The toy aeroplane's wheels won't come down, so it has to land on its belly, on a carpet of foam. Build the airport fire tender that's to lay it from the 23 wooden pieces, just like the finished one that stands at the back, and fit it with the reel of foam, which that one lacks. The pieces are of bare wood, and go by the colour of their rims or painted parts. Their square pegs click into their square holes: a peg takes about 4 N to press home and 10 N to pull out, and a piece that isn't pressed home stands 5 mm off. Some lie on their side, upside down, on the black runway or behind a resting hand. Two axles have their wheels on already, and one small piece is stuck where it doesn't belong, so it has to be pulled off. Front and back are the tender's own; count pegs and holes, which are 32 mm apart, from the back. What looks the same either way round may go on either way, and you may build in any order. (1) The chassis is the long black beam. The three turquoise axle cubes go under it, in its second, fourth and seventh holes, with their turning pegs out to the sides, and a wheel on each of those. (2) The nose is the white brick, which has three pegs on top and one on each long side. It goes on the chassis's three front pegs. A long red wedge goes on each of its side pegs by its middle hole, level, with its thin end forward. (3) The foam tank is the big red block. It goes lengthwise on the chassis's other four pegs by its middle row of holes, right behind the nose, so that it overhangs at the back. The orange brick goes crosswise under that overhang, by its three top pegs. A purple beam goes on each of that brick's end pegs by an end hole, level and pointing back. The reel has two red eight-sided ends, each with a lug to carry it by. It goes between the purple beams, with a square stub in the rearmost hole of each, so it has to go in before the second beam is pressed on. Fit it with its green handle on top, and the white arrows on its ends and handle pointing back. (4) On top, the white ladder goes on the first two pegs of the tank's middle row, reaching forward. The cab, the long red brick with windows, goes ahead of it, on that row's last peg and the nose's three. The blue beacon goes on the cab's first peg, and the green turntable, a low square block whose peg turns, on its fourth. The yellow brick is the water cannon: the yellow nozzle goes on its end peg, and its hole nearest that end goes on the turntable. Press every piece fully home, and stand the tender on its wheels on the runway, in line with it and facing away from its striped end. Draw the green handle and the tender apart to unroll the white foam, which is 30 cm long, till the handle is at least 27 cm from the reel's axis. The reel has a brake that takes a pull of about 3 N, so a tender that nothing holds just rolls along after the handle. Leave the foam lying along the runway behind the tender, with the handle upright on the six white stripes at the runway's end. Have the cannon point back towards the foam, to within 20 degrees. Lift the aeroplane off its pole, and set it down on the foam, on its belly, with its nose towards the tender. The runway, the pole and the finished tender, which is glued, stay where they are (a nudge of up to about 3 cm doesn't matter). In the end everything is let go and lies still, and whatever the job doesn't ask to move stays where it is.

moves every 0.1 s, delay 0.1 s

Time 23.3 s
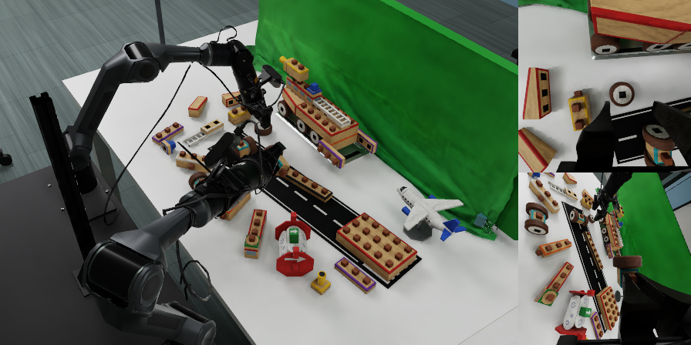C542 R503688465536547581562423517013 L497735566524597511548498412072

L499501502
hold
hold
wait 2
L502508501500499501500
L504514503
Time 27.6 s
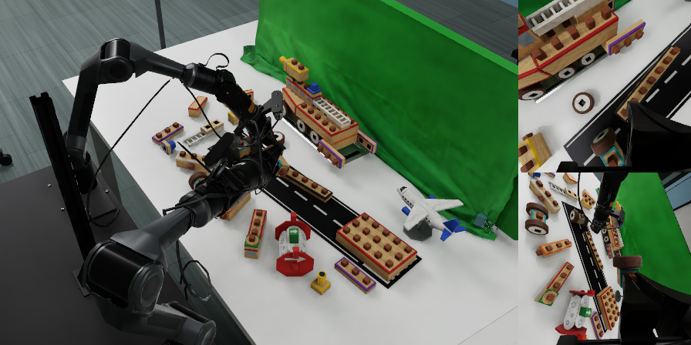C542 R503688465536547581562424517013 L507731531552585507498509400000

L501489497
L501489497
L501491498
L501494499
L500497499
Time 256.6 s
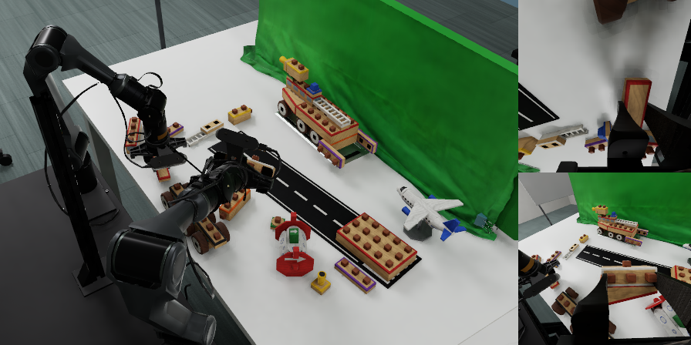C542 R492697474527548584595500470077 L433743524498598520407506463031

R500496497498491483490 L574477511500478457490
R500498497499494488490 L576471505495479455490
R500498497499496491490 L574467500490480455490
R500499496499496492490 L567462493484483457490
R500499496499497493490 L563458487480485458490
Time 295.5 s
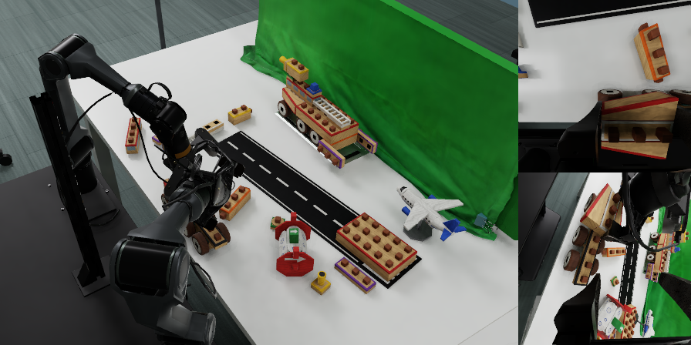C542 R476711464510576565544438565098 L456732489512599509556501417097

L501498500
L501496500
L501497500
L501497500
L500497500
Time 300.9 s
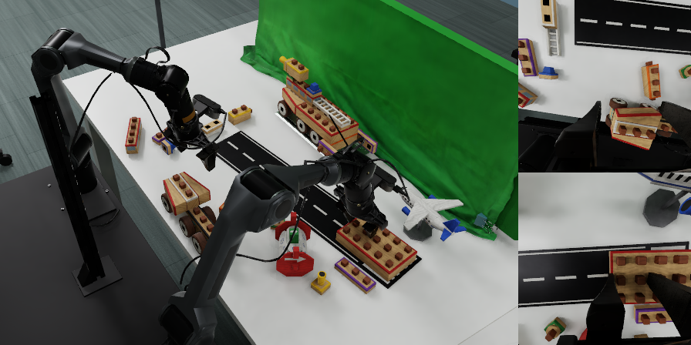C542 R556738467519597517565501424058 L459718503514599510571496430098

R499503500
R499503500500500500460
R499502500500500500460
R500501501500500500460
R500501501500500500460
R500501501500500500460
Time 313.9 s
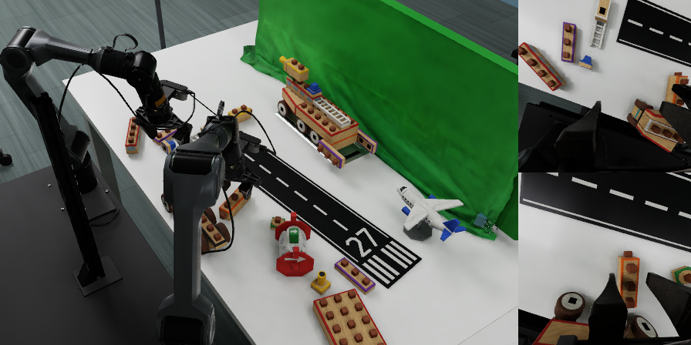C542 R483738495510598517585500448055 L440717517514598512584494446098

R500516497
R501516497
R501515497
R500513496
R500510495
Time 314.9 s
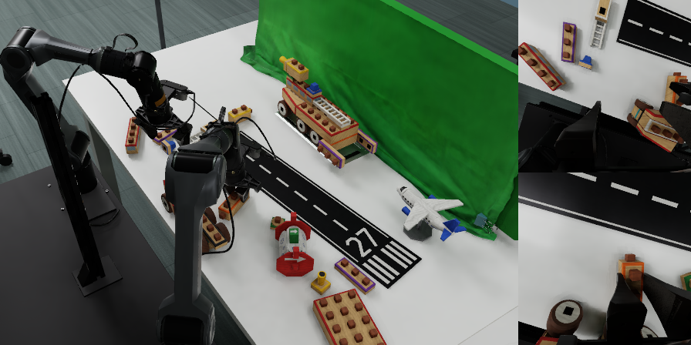C542 R483742496510598517585500448031 L440717517514598512584494446098

R499505496498500501470
R499505496
R499505496
R500504496
R500504497
R500504497
R500504497
R500504497
R500504497
R500504497
R500504497
R500504497
R500504497
R500504497
R500492498 L499500512499494499500
R500480498 L498499524499488499500
R502460515505500499490 L496498533499484499500
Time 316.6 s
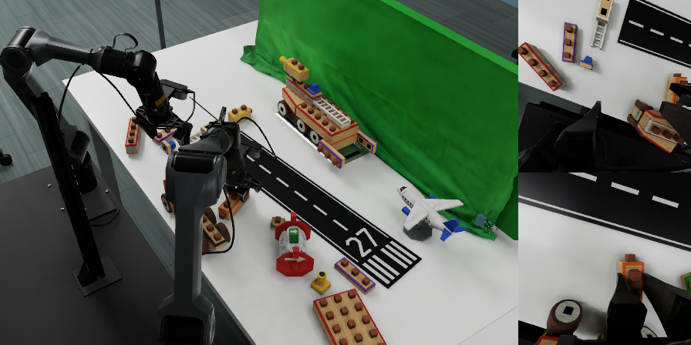C542 R483742495509598516585500448031 L440717519514598512586494449098

R504440534512499498490 L494498536499482499500
R506422549520499496490 L496498524499488499500
R506414551523498496490 L499498511499494499500
R505412544523498496490 L502498502
R504411539522498496490 L502498500
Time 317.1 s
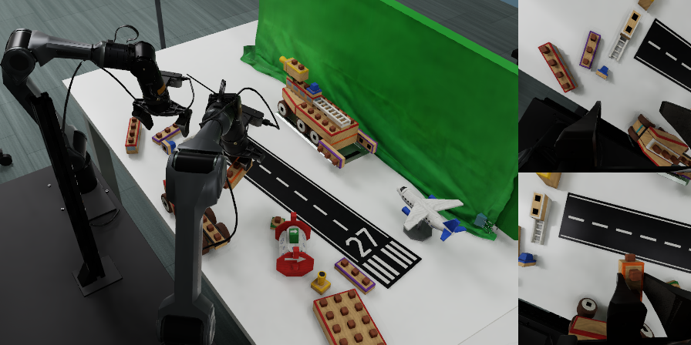C542 R485722508511595530586506449031 L438717529512598514593494465098

R503409531522499496490 L502498500
R502407524522499496490 L502498500
R512411507519500496490 L502498500
R523416492517502495490 L502498500
R539435470510505495490
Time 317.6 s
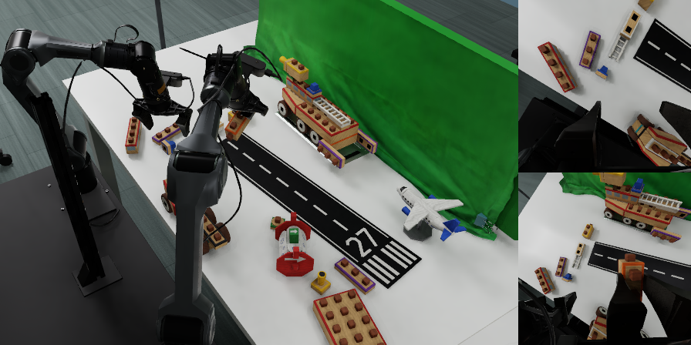C542 R488692519514584552587515452031 L438717529512598514593493465098

R549447455506507495490
R550459443503508496490
R547470437500509496490
R541477433499509497490
R536479431499509497490
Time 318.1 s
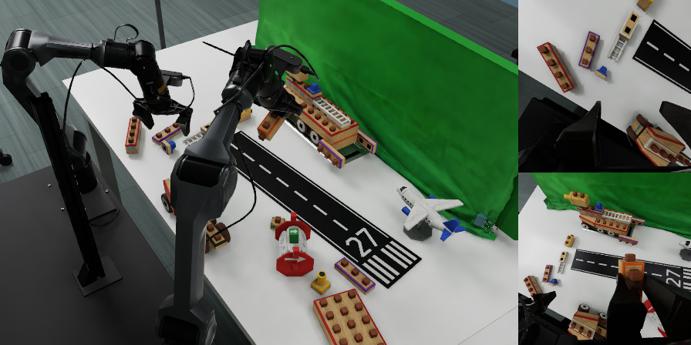C542 R510681500524584550581511442031 L438716529513598514593493465098

R530482428499509497490
R526484426499509496490
R520487424499509497490
R515489424499509497490
R508493424499509497490
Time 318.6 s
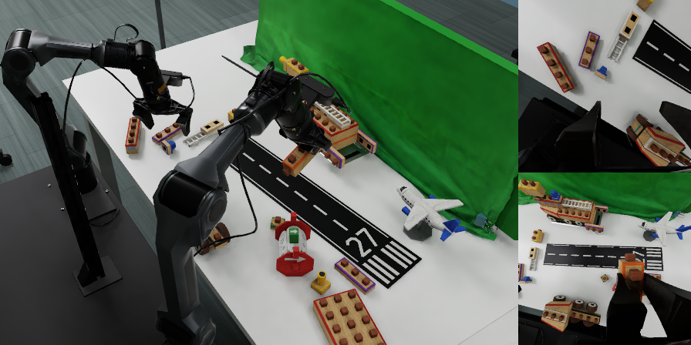C542 R523681468530587538572506430031 L438716529513598514593493465098

R503497424498509497490
R496503426498509498490
R491507427498509498490
R488522438498508500490
R488535449497507501490
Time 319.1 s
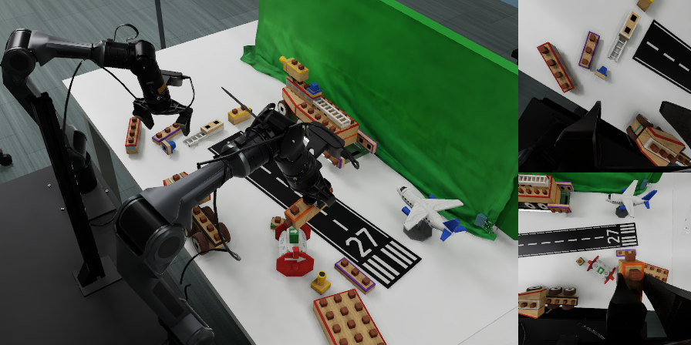C542 R523690432532591525559501419031 L438716529513598514593493465098

R491549470497504502490
R494557486497502503490
R493560493497500504490
R491561494497500504490
R486560491497500504490
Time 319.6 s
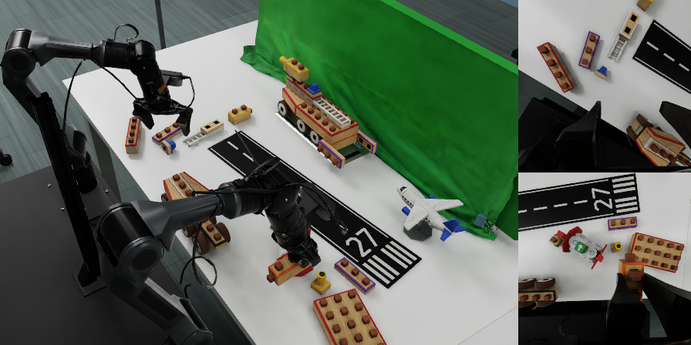C542 R517715422522596515556500417031 L438716529513598514593493465098

R483558490497500504490
R485544491499500503490
R488531494500500501490
R497513500
R503502504502499497490
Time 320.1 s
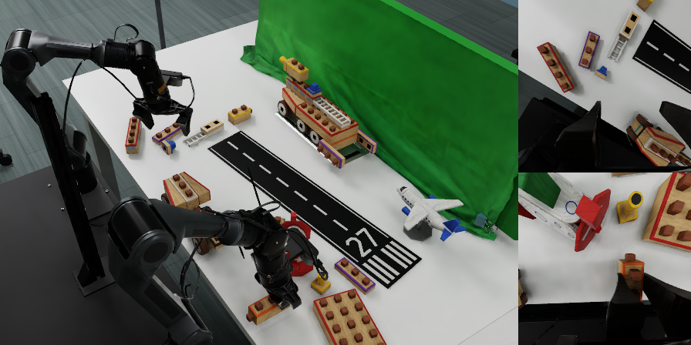C542 R507739415512599508556500417031 L438716529513598514593493465098

R507495506502499496490
R507494506502499496490
R507494506502500497490
R506494506502500497490
R506494506502500497490
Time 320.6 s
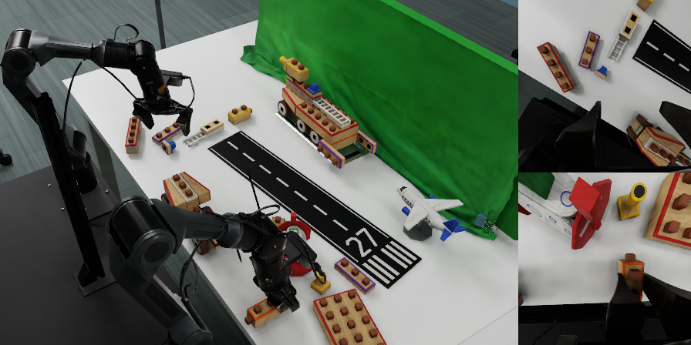C542 R507739415513599509556500417031 L438716529513598514593493465098

R506494505502500497490
R505495504
R503496502
R502497501
R501498501
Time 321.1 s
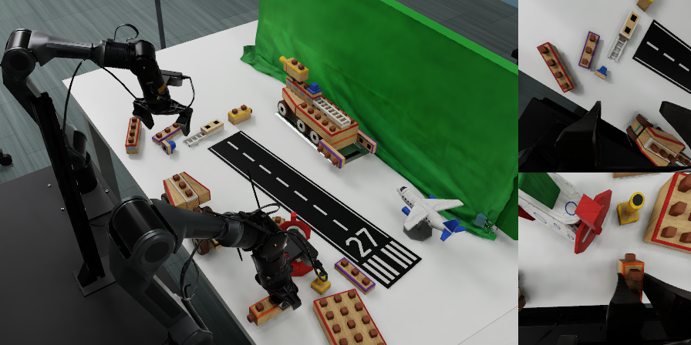C542 R508738416514598510556500417031 L438716529513598514593493465098

hold
hold
hold
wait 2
R501504500
R501507500
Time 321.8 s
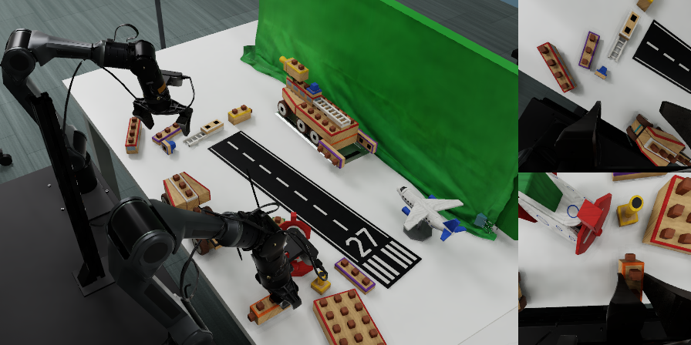C542 R509738416515598511556500417031 L438716529513598514593493465098

R500510500
R498513498
R496514497498500503490
R495515496498500503490
R495515496498500503490
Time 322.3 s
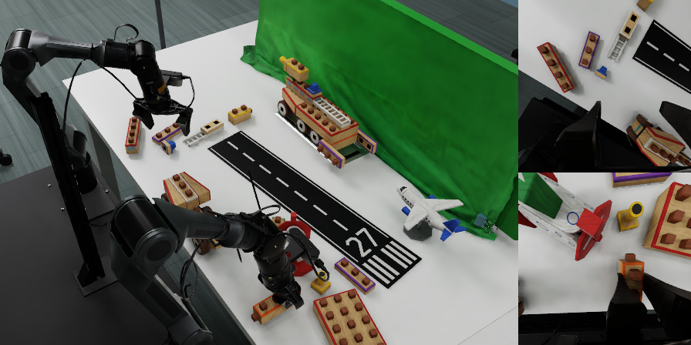C542 R510739417518598512556500417031 L438716529513598514593493465098

R495513496498500502490
R495511497498500502490
R495509496498500503490
R495508496498500503490
R495507496498500503490
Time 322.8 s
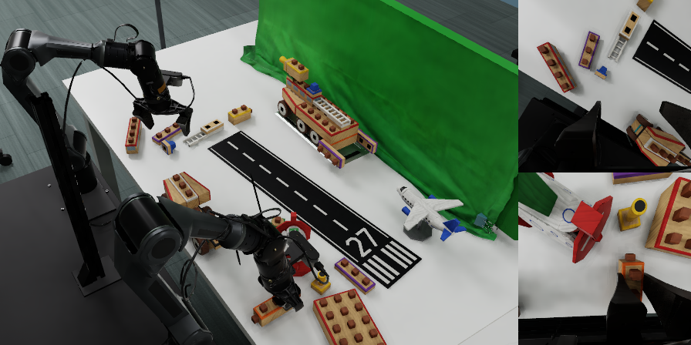C542 R510741417518598512556500417031 L438716529513598514593493465098

R494507496498500503490
R495506496
R497504497
R498502499
hold
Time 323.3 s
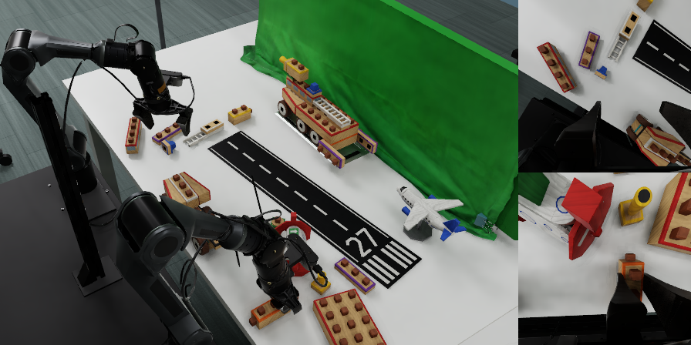C542 R509742417516598511556500417031 L438716529513598514593493465098

hold
R499501499500500500523
R499501499500500500523
R499501500500499500518
hold
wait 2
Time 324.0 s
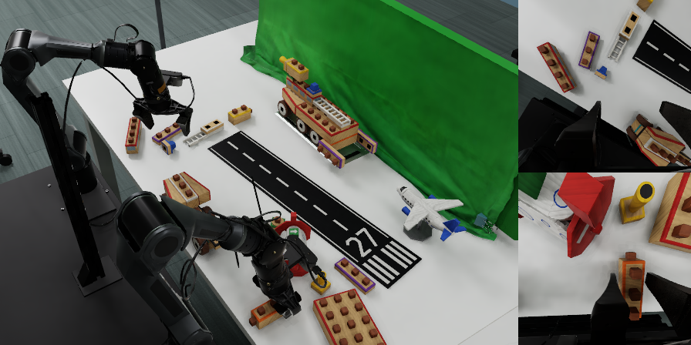C542 R509743416515598511556500417052 L438716529513598514593493465098

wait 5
R500489499
R498479498500501500500
R503467495500510501500
R509459493501518503500
R524467488502534505513
R535478484503545507513
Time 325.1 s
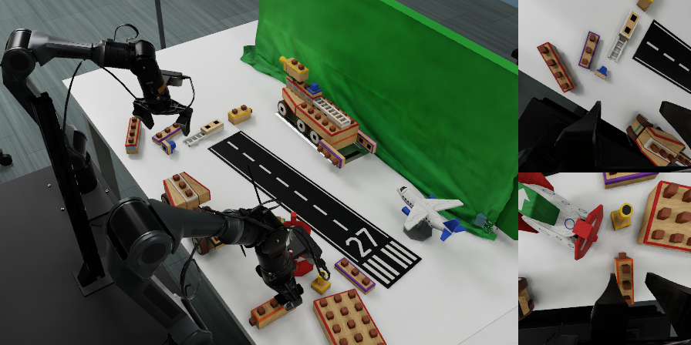C542 R511734415515598510546502411056 L438716529513598514593493465098

R542489481503552507514
R544495478503554508509
R544498473503555508512
R544500469503555508509
R541502465502555508512
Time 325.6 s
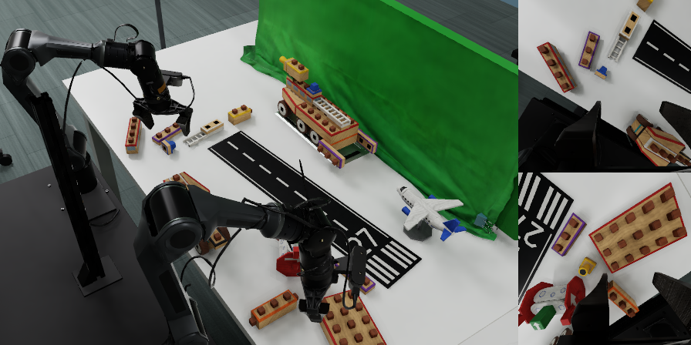C542 R529730408511599505475507403079 L438716529513598514593493465098

R539504462502555508509
R535506460502553507511
R532507459501551506508
R524506465501541505508
R518505470500533505505
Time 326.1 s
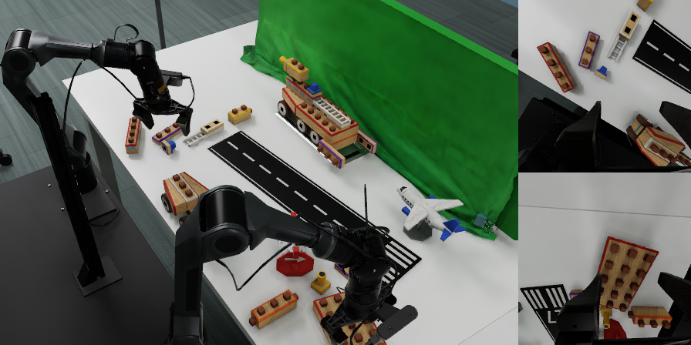C542 R547734392503600502413504452098 L438716529513598514593493465098

R509502481500519503500
R503499490500510502500
R500497495499504502500
R499497497
R499497497
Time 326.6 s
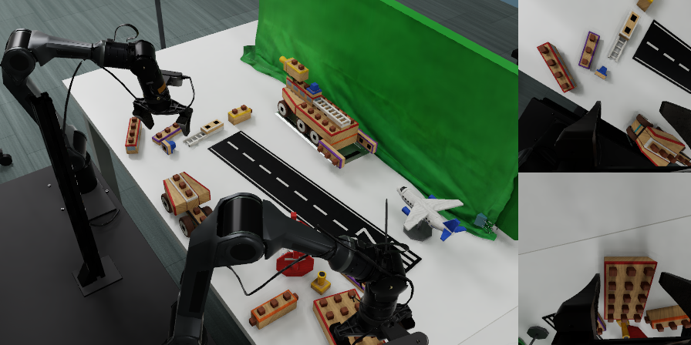C542 R549736388501600502406502465099 L438716529513598514593493465098

R499497497
R499498497
R499499497
hold
hold
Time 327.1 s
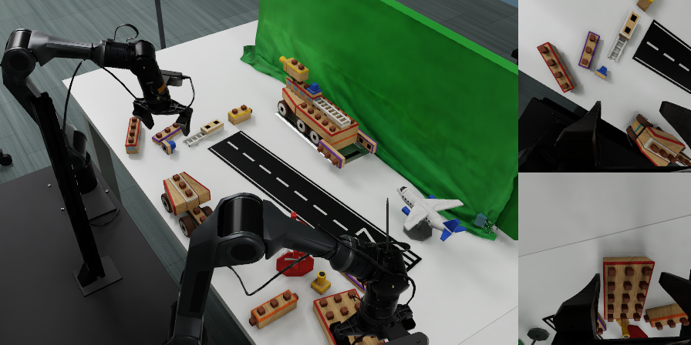C542 R549735387500600501406500466099 L438716529513598514593493465098

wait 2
R500503500
R500506500
R500509500
R500510499
R499512499
R499510499
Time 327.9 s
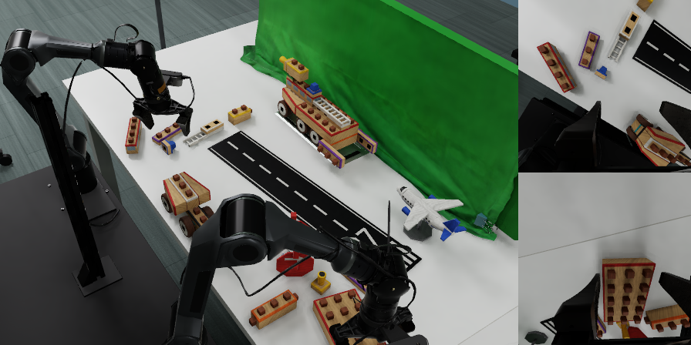C542 R549737387499600501406499467099 L438716529513598514593493465098

R499507500
R499504500
R499504500
R499504500
R499503500
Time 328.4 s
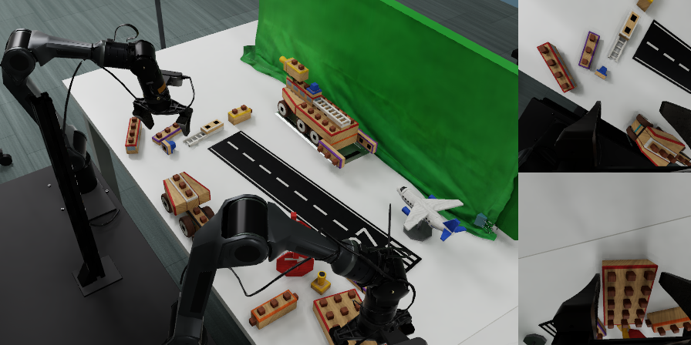C542 R549738387499600501406499467099 L438716529513598514593493465098

R499503500
hold
hold
hold
hold
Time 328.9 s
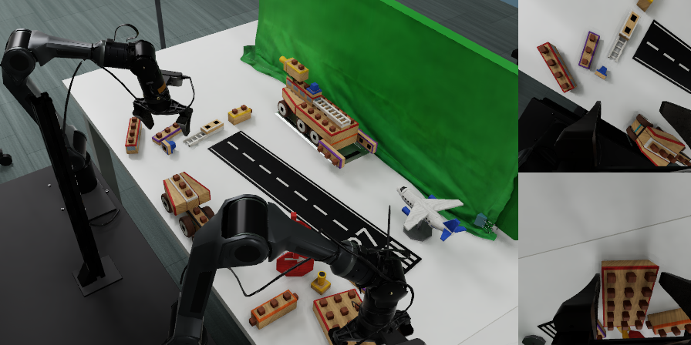C542 R549739387499600501406500467099 L438716529513598514593493465098

R499506500
R499511500
R500513500
R501510500
R501508500
R501507500
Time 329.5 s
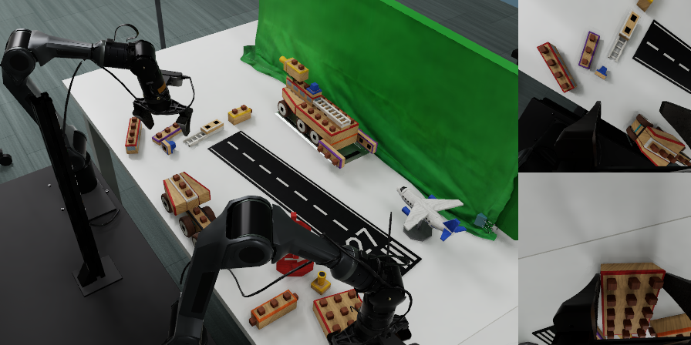C542 R548743387499600501406499467099 L438716529513598514593493465098

R501508500
R500509500
R500508500
R500505500
R501501501
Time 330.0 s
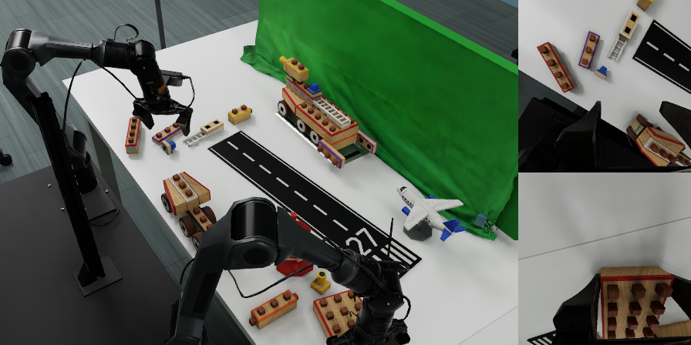C542 R548746387499600501406500467099 L438716529513598514593493465098

R501500500500500499460
R501500500501500499460
R501500500501500500460
R501500500500500500460
R501499500500500500460
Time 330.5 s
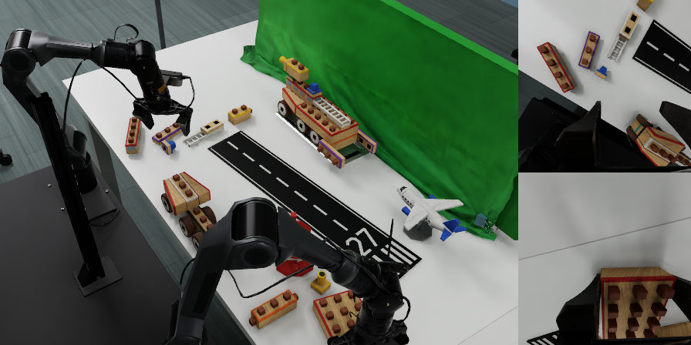C542 R548746387499600501406500467095 L438716529513598514593493465098

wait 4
R500488500
R499477500
R490465501
R481454501
R472450502
R465453502
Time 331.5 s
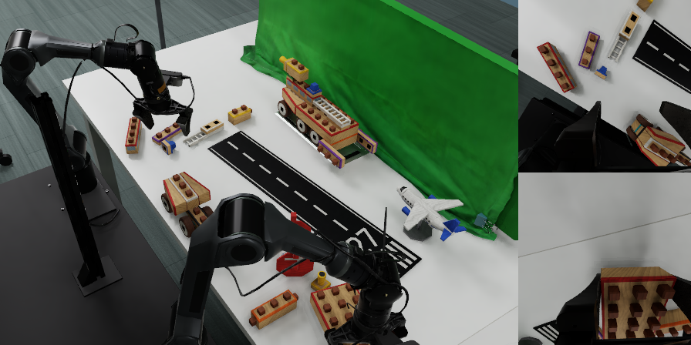C542 R546737387500600501406500467095 L438716529513598514593493465098

R459458506500499498490 L508501491496500499500
R457461510501498497490 L516501481491499498500
R459464519501496495490 L530501465484498498500
R461465527502494494490 L540502452478498497500
R465468535503493492490 L547501441474497497500
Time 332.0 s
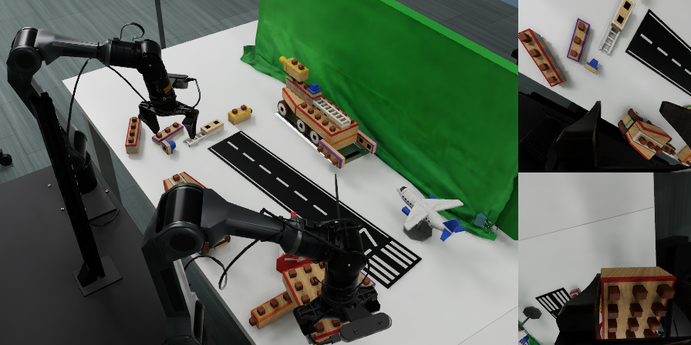C542 R531721389505600501407505464095 L444716523515599503594487468098

R467471539503493491490 L549499436472496497500
R465475539505492490490 L550496433471495497500
R463477538506492490490 L550495432471494498500
R458484535508491491490 L549493432471494499500
R456490533508491493490 L549491432471493499500
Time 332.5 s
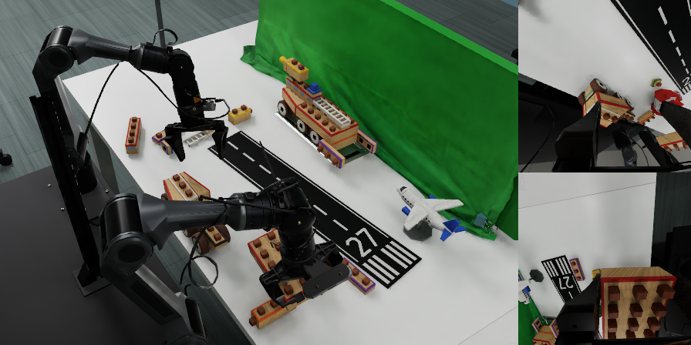C542 R516711405519598508414520452095 L466716495518591463595474483098

R465509529504492501490 L548489432471492500500
R475526525500494507490 L548488431470492501500
R487539517496497512490 L547486431469492503500
R495546511493499515490 L546486431469491504500
R498545507493500512490 L546485432468490506500
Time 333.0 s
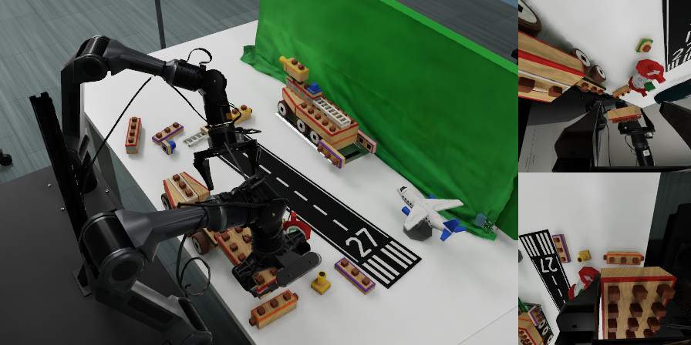C542 R505719413510599508418513445095 L484712471522572434596473502098

R498541505495500509490 L546484432467490507500
R499528504498500503490 L544485435467490509500
R500517504499499500490 L543486438467490510500
R500508503 L535489449471491510500
R500503503 L529491459476492509500
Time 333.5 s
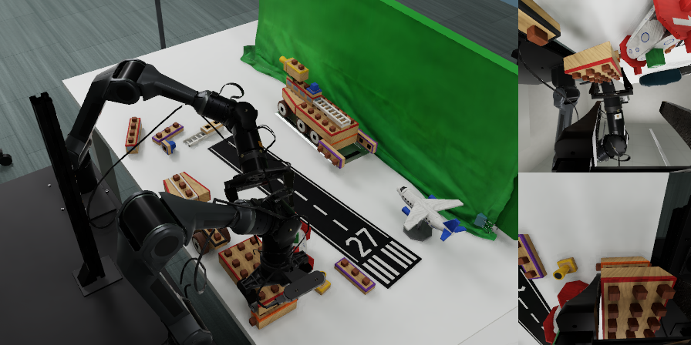C542 R505733414499600501417500445095 L503708445527539412596489525098

R499500501 L517494476486495506500
L508496488493497503500
L502497495497498502500
L501498496
L501499496
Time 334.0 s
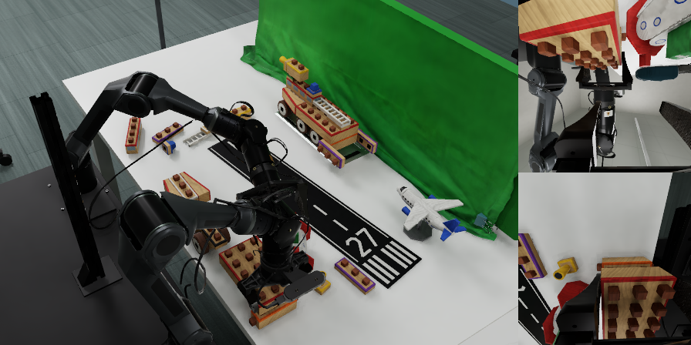C542 R505734414500600501417500444095 L509707438530527408595499531098

L500500496
L500500497
L499500498
hold
hold
